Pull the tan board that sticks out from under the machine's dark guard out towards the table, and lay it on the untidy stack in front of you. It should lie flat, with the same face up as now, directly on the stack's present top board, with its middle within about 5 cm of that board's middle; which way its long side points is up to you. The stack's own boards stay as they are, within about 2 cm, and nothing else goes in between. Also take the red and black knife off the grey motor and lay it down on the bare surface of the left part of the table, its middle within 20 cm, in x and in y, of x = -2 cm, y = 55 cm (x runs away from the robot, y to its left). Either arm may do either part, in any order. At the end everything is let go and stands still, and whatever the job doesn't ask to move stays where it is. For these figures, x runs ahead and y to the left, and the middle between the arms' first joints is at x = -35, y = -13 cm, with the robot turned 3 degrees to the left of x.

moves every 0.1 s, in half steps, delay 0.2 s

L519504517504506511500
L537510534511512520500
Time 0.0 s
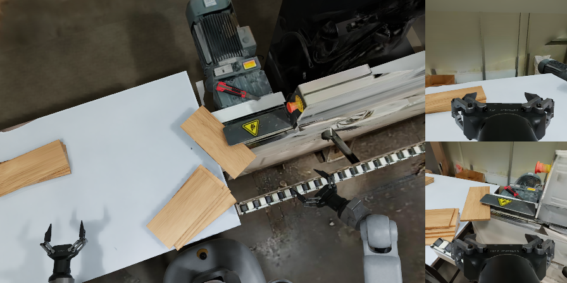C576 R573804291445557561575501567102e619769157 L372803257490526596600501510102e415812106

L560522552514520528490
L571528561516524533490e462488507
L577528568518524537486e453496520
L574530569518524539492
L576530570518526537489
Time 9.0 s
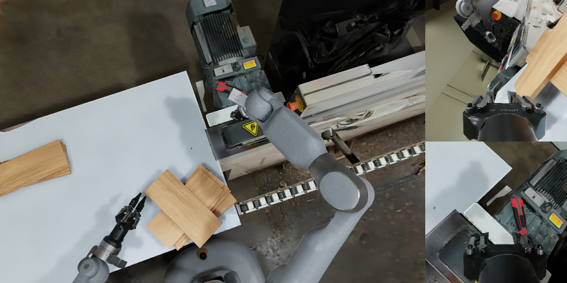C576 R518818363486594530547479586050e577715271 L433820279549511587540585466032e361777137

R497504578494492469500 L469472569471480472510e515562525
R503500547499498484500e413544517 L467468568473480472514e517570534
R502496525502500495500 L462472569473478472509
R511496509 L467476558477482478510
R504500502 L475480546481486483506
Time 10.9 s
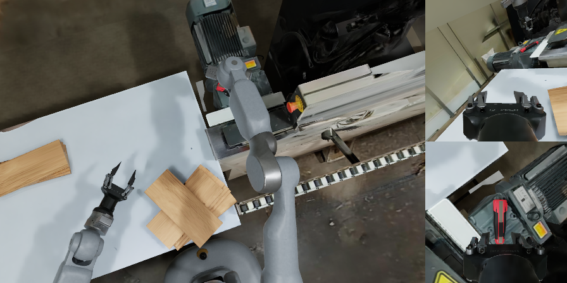C576 R518826382510597523533475591046e539727284 L421811304532532589577546456059e365795151

R502546514
R499528511502500501495
R498522505502500501495
R497510503502500501460
R497508501499500502461
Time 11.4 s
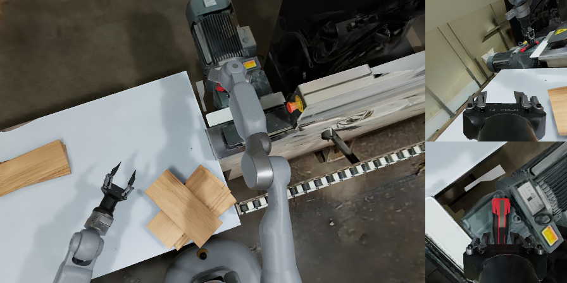C576 R520838385510597523532475591040e536739287 L421811304532532589577546456059e365795151

R498506499497500501464
R498506499500502500464
R496506498500500500464
R497506497
R497506497
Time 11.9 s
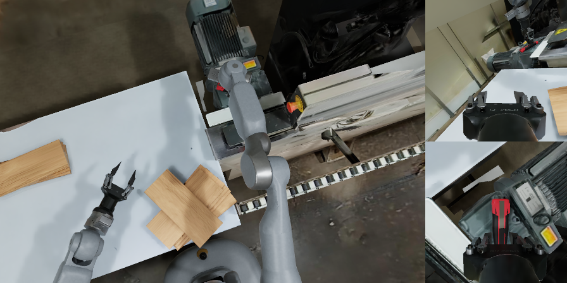C576 R519839386510597524533474591037e536740287 L421811304532532589577546456059e365795151

R497506497
R497506497
R499506497
R499506497
R497506497
R497506497
R499476497
R499446497
R478416490506490501490
R457404478511482501490
R417436445513466501490
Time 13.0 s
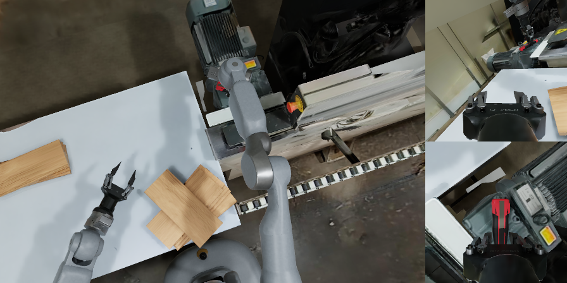C576 R519833385509597524531475592037e537736286 L421811304532532589577546456059e365795151

R396466429517456501490
R387486409515452500490
R388484412515452500490
R390482417515452500490
R390482417517452501490
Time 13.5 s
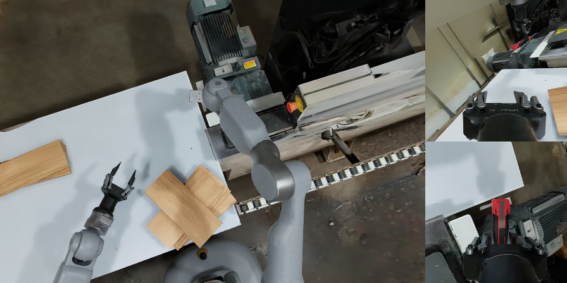C576 R497821372498592540501460592037e542711277 L421811304532532589577546456059e365795151

R390484419517452501490e511470481
R390486417517452501490e510482487
R388488418516454503490
R390490419517456501490
R389494421517456501490e490502502
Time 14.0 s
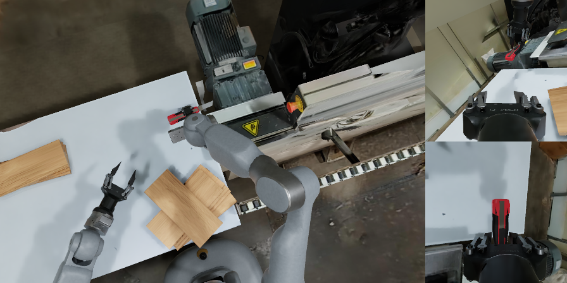C576 R470818353478584549464446576037e544703272 L421811304532532589577546456059e365795151

R389498421517454501490e493514510
R390502423516456503490
R392502422517458501490
R414500437513466501490e483522514
R432500451509474500490e498530519
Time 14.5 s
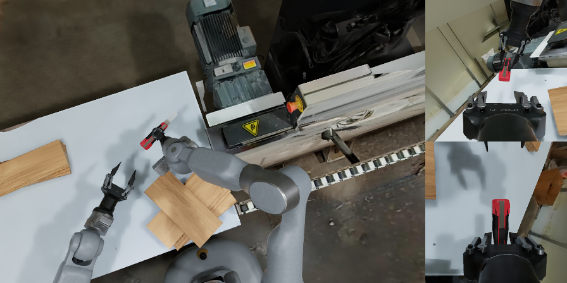C576 R442817334457576550439436546037e540703272 L421811304532532589577546456059e365795151

R466498478504490502490
R485496493
R498494504
R498494504
R498494504
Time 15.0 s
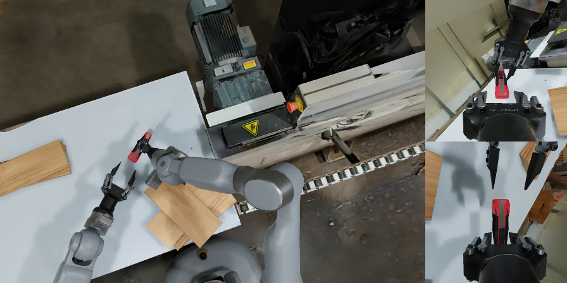C576 R431818326450573547433434533037e537707274 L421811304532532589577546456059e365795151

R498494504
R498494504
R499496502
R499496502
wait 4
L507510519
L516520538
L519526550500500500495
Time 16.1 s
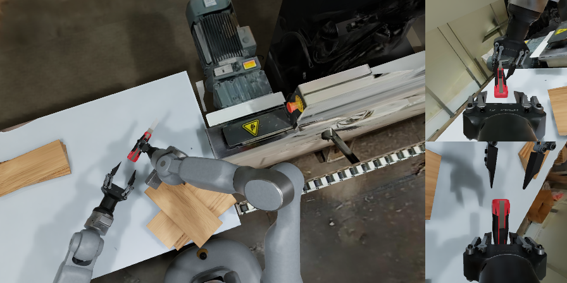C576 R431817326450573547433433533037e537706274 L421811305532532589577546456059e366796152

L517526554500500500495
L514522550500500500490
L512520547498500499492
L505512527498498499460
L499504508500498500460
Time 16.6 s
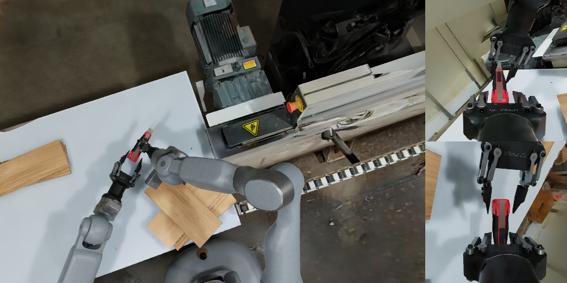C576 R431817326450573547433433533037e537706274 L426817317532532589577546456051e370805164

L497500501502500501462
L500500500500500500467
L500500500500500500467
L500500500500500500467
hold
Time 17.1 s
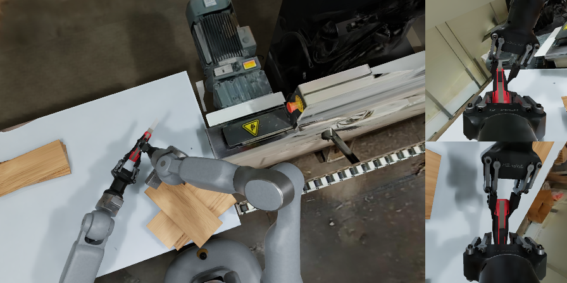C576 R431817326450573547433433533037e537706274 L427817319532532589577546456033e372806167

hold
hold
hold
R500500500500500500526
R500500500500500500526
R500500500500500500522
R500500500500500500507
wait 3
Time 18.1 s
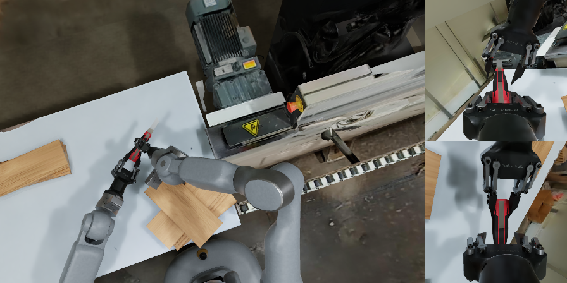C576 R431817326450573547433433533061e538706274 L427818319532532589577546456033e371806165

R515480487 L485506480
R529460476 L470514460
R556458477 L445516438499496497490
R577468485e590484486 L434512424496492494490
R594484497e598494487 L418512414494488493490
R594492501 L416508414495488491490
R586498504 L413510412493488490490
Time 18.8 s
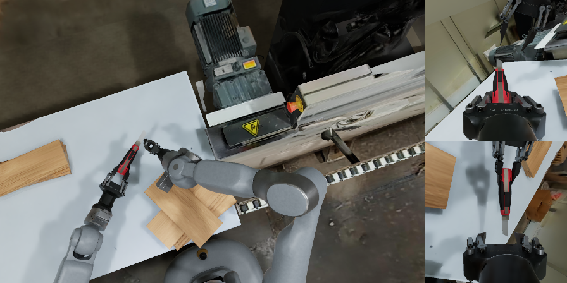C576 R443809323450572547434433532061e551701270 L414822305529533590581542459033e367796150

R575498504 L413510412493486490490e478360428
R542500499 L422512421493488492490e500406432
R516502499 L452510445495494496490
R503504497 L441508440496490494490
R503504499 L418506423494486489490
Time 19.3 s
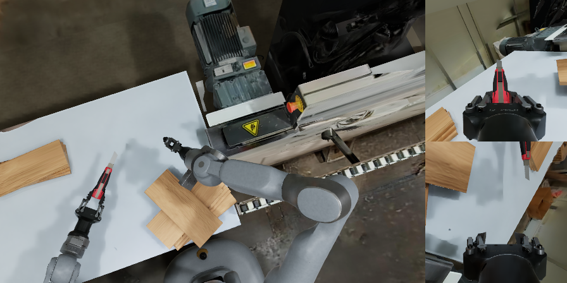C576 R459807324450572547434433533061e566700267 L392824285522535591588533466033e364771128

R503504499 L404512412492484490490
L399510412493484490490
L402512411493484490490
L399512412493482490490
L399512412492482488490
